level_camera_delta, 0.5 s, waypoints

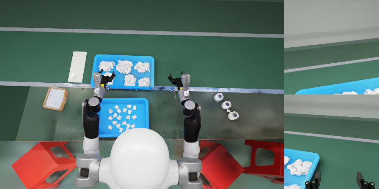R 219 989 481, -15 26 96, 99 0 15, 69. L -226 986 497, 16 26 95, 98 3 -18, 69. Camera 1246, 0 94 33, 100 0 0

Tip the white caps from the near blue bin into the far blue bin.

R484533456474498508500 L445523537467500494500
